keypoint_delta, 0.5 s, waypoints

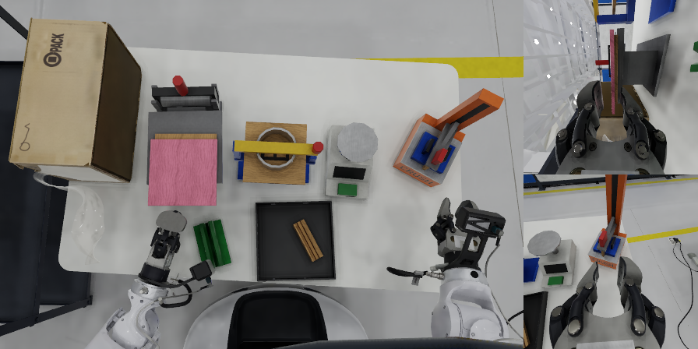R 391 793 72, 17 38 91, 98 1 -18, 31. L -187 859 53, 31 1 95, 1 100 -1, 28. Camera 983, 0 99 17, 100 0 0

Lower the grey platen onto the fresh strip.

R504501495493501501502501501 L501503507502498500503498499
